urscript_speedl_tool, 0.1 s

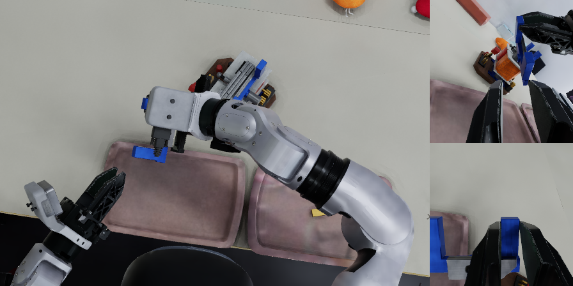R -87 770 250, -79 52 33, 20 -29 94, 16. L -140 812 157, 58 0 81, 54 -74 -39, 23. Camera 916, 0 97 25, 100 0 0

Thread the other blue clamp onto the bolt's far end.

speedl(in_tool([-0.007, -0.022, 0.024, -0.08, -0.03, 0.04]), a=5) # right
rq_move(255) # right
speedl(in_tool([0.000, 0.000, 0.000, 0.00, 0.00, 0.00]), a=5) # left
rq_move(181) # left
